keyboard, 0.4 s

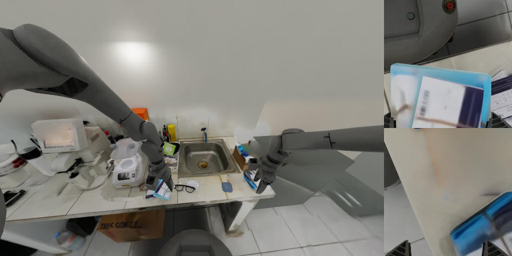R 396 649 355, 0 100 0, 28 0 96, 67. L -163 636 336, 0 100 0, -98 0 17, 87. Base. Camera 712, 0 55 84, 100 0 0

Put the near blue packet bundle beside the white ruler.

L> x4 B -7 12 2.3
